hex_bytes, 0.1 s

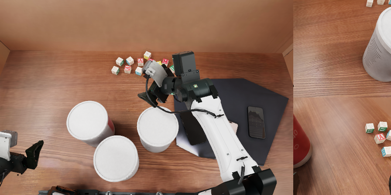R -1 591 315, -69 63 36, 48 2 88, 95. L -393 600 115, 15 58 80, 98 0 -18, 95. Camera 856, -1 91 41, 100 1 0

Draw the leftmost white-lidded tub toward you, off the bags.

done
